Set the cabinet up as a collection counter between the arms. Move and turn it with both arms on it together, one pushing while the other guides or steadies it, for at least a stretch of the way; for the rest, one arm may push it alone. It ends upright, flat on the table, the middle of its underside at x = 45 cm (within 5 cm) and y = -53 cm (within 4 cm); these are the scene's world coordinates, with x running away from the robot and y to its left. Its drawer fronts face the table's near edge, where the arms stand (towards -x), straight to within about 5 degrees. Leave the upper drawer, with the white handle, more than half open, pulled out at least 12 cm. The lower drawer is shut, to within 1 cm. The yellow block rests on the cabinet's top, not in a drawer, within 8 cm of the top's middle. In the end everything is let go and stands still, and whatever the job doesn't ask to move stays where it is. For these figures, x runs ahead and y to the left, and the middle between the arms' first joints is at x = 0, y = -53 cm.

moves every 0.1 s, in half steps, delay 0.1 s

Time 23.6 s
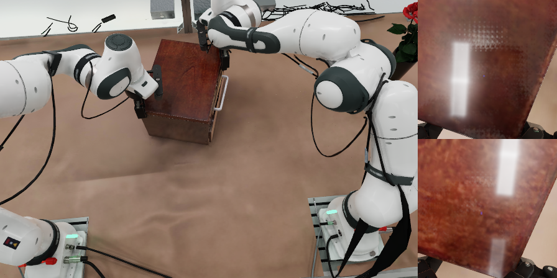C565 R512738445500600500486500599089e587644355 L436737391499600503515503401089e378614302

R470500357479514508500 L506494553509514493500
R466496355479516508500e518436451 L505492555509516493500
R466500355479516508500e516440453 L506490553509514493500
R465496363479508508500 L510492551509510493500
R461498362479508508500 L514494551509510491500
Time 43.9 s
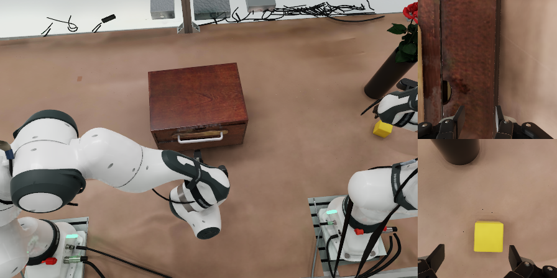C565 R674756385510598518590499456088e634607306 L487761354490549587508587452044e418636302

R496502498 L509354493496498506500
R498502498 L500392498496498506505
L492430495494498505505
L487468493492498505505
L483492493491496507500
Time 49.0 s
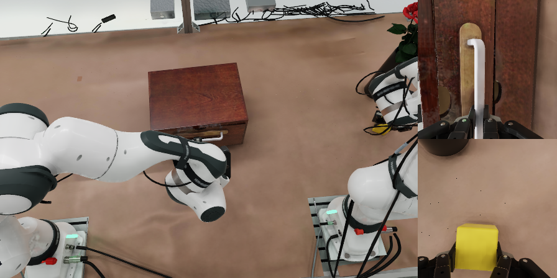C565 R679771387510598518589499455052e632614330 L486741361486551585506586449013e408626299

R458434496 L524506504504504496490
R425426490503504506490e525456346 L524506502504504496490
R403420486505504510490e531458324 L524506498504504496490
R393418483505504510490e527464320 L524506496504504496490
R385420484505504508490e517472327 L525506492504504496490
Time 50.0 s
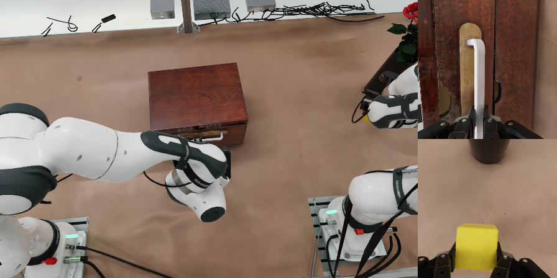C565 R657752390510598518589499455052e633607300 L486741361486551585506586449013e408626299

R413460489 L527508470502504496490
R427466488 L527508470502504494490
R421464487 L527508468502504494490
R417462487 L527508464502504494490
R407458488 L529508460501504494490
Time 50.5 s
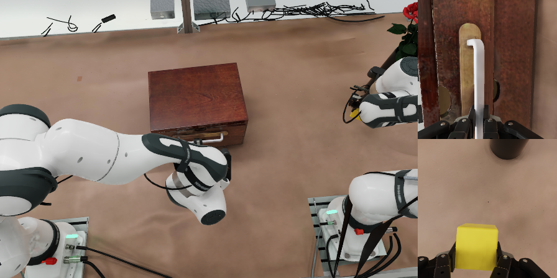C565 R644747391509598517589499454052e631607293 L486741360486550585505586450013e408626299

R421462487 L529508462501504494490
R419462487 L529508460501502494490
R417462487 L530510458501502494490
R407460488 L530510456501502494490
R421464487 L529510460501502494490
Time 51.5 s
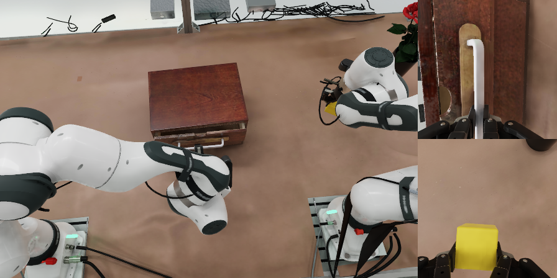C565 R615737391510598518590499456052e630608283 L487741354486549586505587451013e409626297

R422458499 L530512456499504494490
R412454499 L530512454499504494490
R426460498 L530512456499504494490
R422460497 L530512456499504494490
R422460497 L530514456499504494490
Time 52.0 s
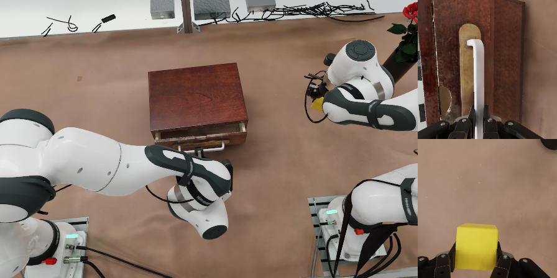C565 R601731392510598518590500456052e629608283 L487741351486549586505587451013e410626296

R412460499 L530514454499504494490
R426466500 L530514458499504494490
R422468501 L530514456499504494490
R419470503 L530514456499504494490
R409468504 L530514454499504494490
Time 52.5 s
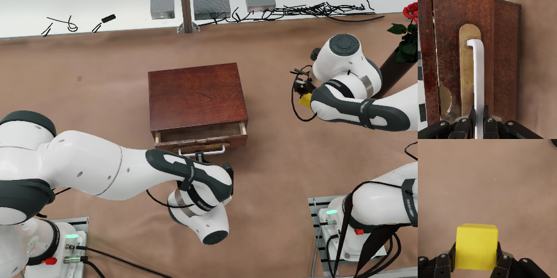C565 R587725393509598519590500456052e629608283 L488741348486549586505587451013e410626295

R421476503 L530516458499504494490
R417478505496504500490 L530516458499502494490
R415478507496504500490 L530516456499502494490
R407474506496506500490 L528516454496502496490
R421478505494506499490 L528516458496502496490
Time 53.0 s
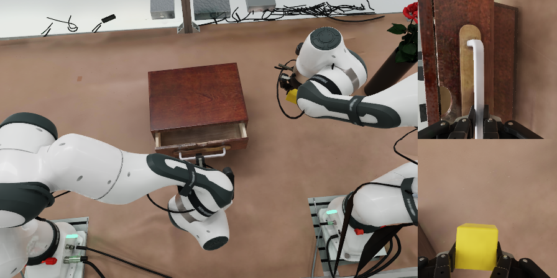C565 R574719393509598520590501456052e626607286 L488741344487549586505587452013e411626294

R417478505494506499490 L528518458
R413476507494506499490 L528518458
R405474506496506500490 L528518458
R419478505496506500490 L527518460
R415482505494506499490 L528518458
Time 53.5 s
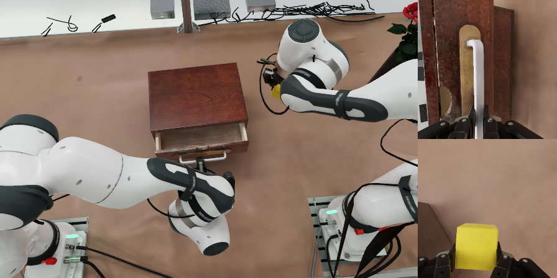C565 R559714394509597520590501456051e622606291 L489740341487549586505587451013e411626293

R411484505494506499490 L528518458
R401484506494506499490 L528520456
R417490505494506499490 L527520460
R415494507496506500490 L528520458
R411498509496506500490 L528520458
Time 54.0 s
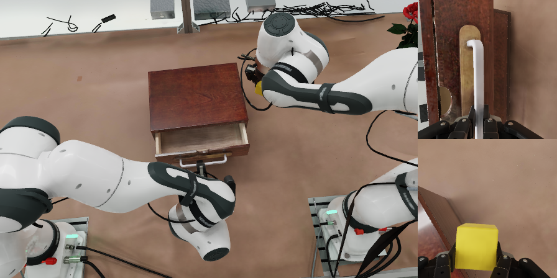C565 R545710395509598520590501456051e617606298 L489740338487549586505587451013e412626292

R403500508496504498490 L528520456
R419500507496504498490 L527520460
R417502511498504496490 L528522458
R414504515498506496490 L528522458
R408504518501506494490 L528522456
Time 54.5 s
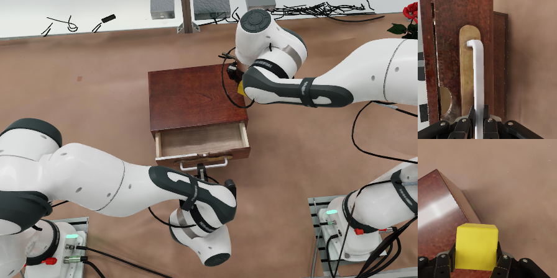C565 R530710395507598518590502456051e611608306 L490740335487549586505587451013e412627291

R422504518501504494490 L526522458
R420504519501504494490 L526522458
R416504519502504494490 L526522458
R406502520502504494490 L526522458
R422502518502504494490 L525524460
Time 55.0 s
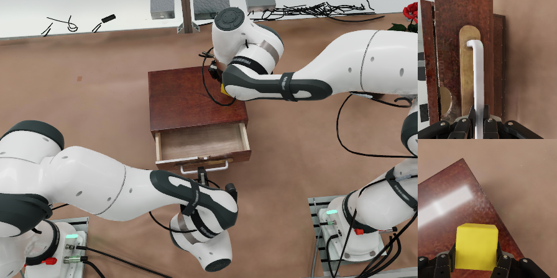C565 R515710395507598517590501456051e604611315 L490740332488549586505587452013e413627290

R418506517502504494490 L525524460
R414508519502504494490 L525524460
R406508520502506494490 L524524458
R426506518502506496490 L523524462
R428516518502506496490 L523524462
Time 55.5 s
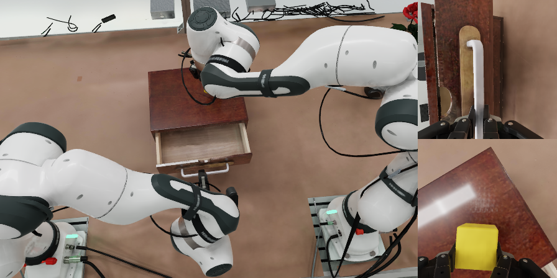C565 R500711396508598517590501456051e595616323 L491740329488548587505587452013e414627289

R436522521502504496490 L523524462
R440524519504504494490 L521524464
R454520516504504494490 L521524466
R465524513504504494490 L521524466
R477528514504506494490 L521524466
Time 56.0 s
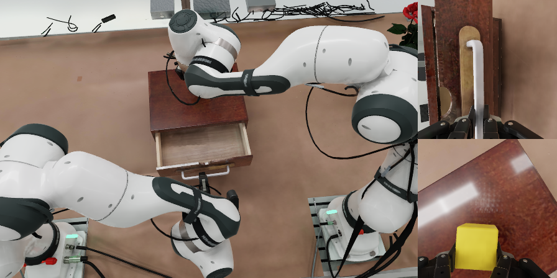C565 R490714397507598516590501456051e588621328 L491740327488548587505587452013e414628289

R485528513504506494490 L521524466
R487526513504506494490 L521524468
R491522513504504496490 L521524468
R493522511504504496490 L519524469
R497522512506504497490 L519524469
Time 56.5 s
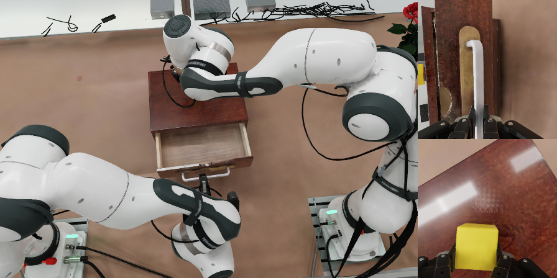C565 R487719397508598515589499455051e585624331 L492740326488548587505587452013e414628288

R497518514506504497490 L519522469
R497518514506504499490 L519522469
R497520514506504499490 L519522469
R497520514506504499490 L518522471
R497520512506504499490 L516522473
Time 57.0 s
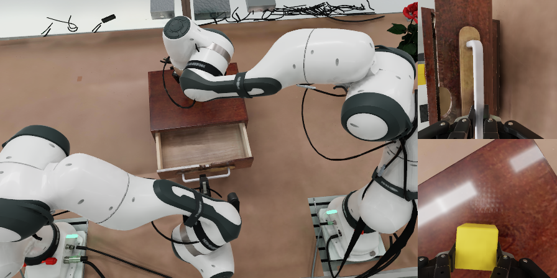C565 R487719397509598515589499455052e585624331 L492740325488549587505587452013e415628288

R497520512506504499490 L514522477
R497520512506502499490 L509518485
R497520512506502499490 L505514492
R497520512506502499490 L502510496
R499520512506502497490 L500508498
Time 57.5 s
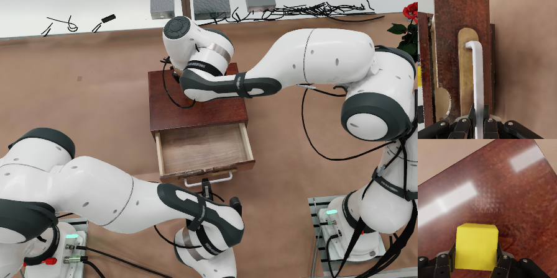C565 R487719397509598516589499455052e585625331 L494742322489550586506587451013e416629288

R499520512506502497490 L500506498
R499520510 L500506498
R499520508 L500506498
R499520508 L500506498
R499520508 L500506498
R499520508 L500504498
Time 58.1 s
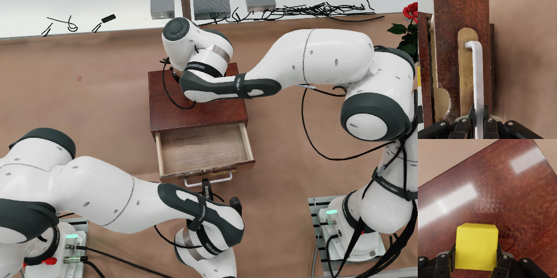C565 R486720398509598517589500455052e585625331 L494742322489550586506587451013e417630288

R499520508
R499520508
R499520508
R499520508
R499520508
R499520508500502498528 L500500502500500500531
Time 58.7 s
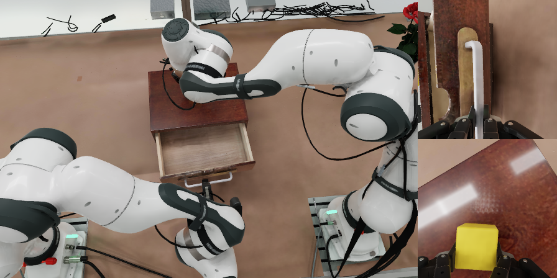C565 R486720398509598518589500455052e584625331 L494743322488550586506586450013e417630288

R499520508500502498528 L500500502500500500531
R499520508500502498528 L500500502500500500531
R499516508502502500520 L498498504502500500522
R497504508502502500507 L493494507502500500510
R498494504 L493490507
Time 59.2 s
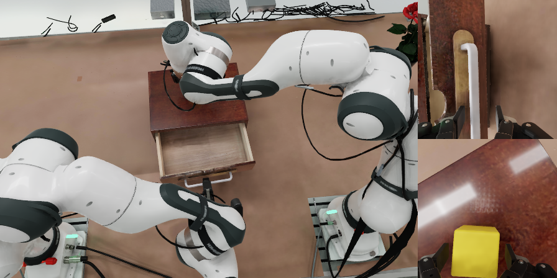C565 R486723398510598517589499455079e584626332 L495744321489551585506586449044e417630288

R500488502 L493490509
R498488502 L493490509
R498488502 L493490509
R498488502 L493490509
R498488502 L493490509
R500488502 L493490509
R498476500 L494484501
R498468496 L497480494
R505442486502502498506 L498466478504500500510
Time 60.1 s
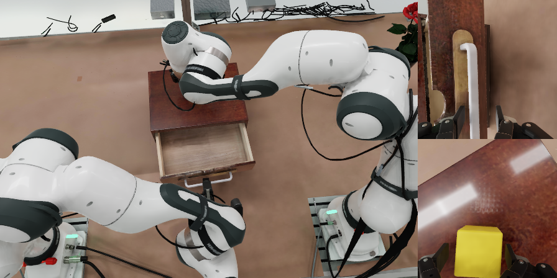C565 R485722399509598517589500454080e584626332 L495744321489551585506586449044e417630288

R514422475500502498506 L499452460504500500510
R539402461500502498508 L503430442504500500526
R565392447 L504412432504500500517
R575410444 L503414444502500500529
R579438440494500498500 L501428460502502502517
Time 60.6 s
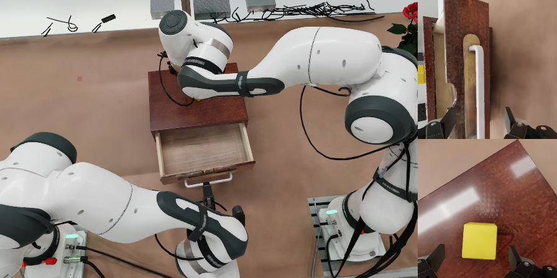C565 R487709397509597521589502454088e586622328 L496737313489551585508586450068e416629285

R575466446492498497500 L498444478502502504513
R568484456492498497500 L495460490501502506500
R559492463490498499500 L495470494501500506500
R551494466490498499500 L495474494501500506500
R541496469492496501500 L495478494501502506500
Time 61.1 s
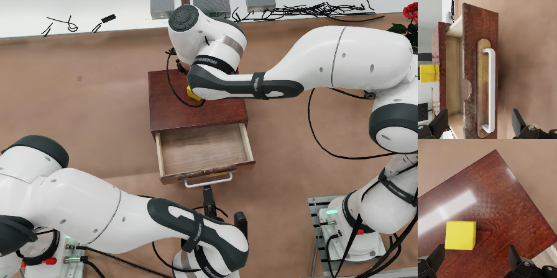C565 R494702392511597521588501452088e593616322 L497730308490551586509586450083e414626282

R539494471492496501500 L495476492501502506505
R537492469492496501500 L495474492501502506505
R537490469492496501500 L495470492501502506505
R537490471492496501500 L497470492
R532492473492496501500 L497474494
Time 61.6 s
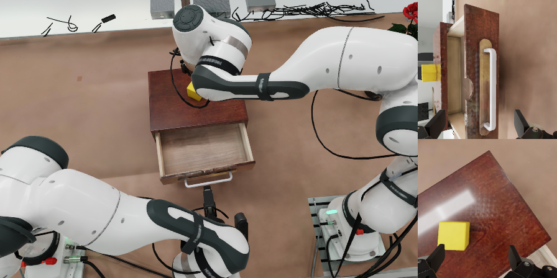C565 R497701391511597521588500452088e595615320 L497728307489551586509586450088e413626282

R530494474492496503500 L494478496
R526496476492496503500 L494480498
R524498478492496503500 L494482498
R522498478492496503500 L494482498
R520498480492496503500 L494482498
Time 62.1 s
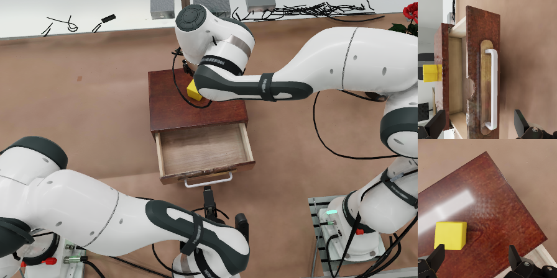C565 R499701391511597521588500452088e596614319 L497728307490550586509586450088e413625282

R520498480492496503500 L494482498
R520498480494496503500 L494482498
R518498479494496503500 L496484498
R518498479494496503500 L496488500
R518498479494496501500 L498494500
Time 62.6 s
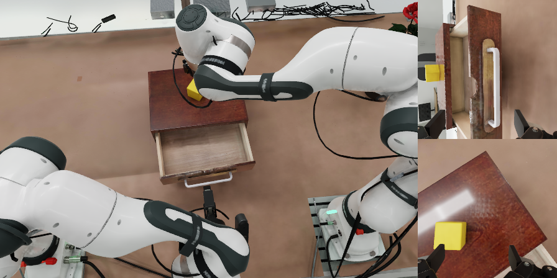C565 R499701391511597521588500452088e596614319 L496726307489550586507587450088e413625281

R518498479494496501500
R518498479494496501500 L498504502
R518498479494496501500 L498506502
R518498479494496501500 L498506502
R518498481494496503500 L498504502
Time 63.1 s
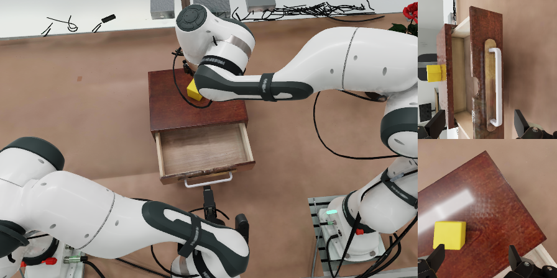C565 R499701390511597520588500452088e596614319 L496725306489550586506587451088e412624281

R515496485496496502500 L498504502
R509496493 L498504502
R502498494 L498504502
R498502496 L498504502
R496502498 L498504502
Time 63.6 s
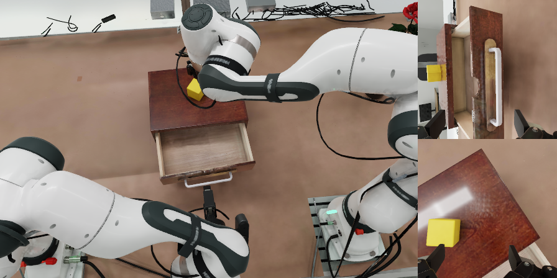C565 R502700388511598519589499454088e598613317 L496725306489550586506587451088e412624281

R496502498 L498504502
R496502498 L498504502
R496502498 L500504502
R496502498
R496502500
R496500500
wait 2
R496500500 L490510501
R496500498 L480516502
L455530504498500498485
L435542507498500498485
L437540509498500496485
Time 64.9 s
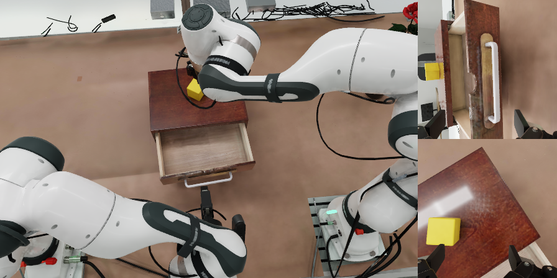C565 R501700388510598518589499454088e598613317 L493728307488549586504587451081e412624281

L427538512499500494484
L423536512499500492485
L415536511499500492485
L431524508501500492500
L431526512501500494488
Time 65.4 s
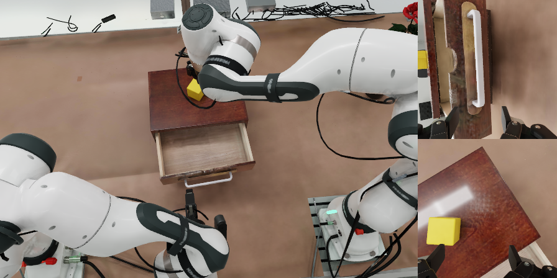C565 R501700388510598518589499454088e598613317 L480738308487550586504587450058e409622281

L430530516499500494488
L432534520499500492488
L433538534499500492493
L438536547501502492494
L457524557501504492494
